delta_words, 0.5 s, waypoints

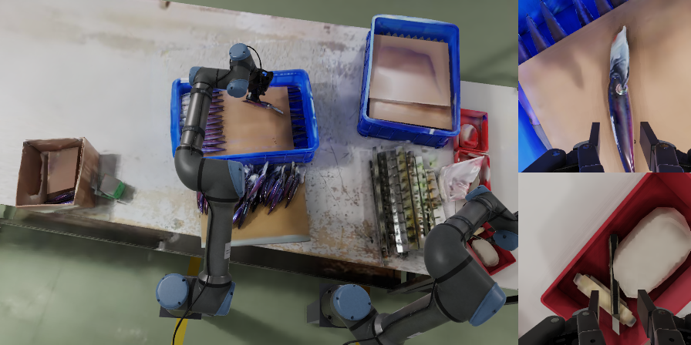R 907 1537 364, -1 100 0, -37 0 -93, 35. L 6 1502 972, 27 96 -3, -41 9 -91, 37. Camera 1629, 0 93 38, 100 0 0

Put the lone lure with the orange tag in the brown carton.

R right 0 close 1 L right 7 down 42 near 3 tipnear 5 ccw 7 tipleft 2 close 1
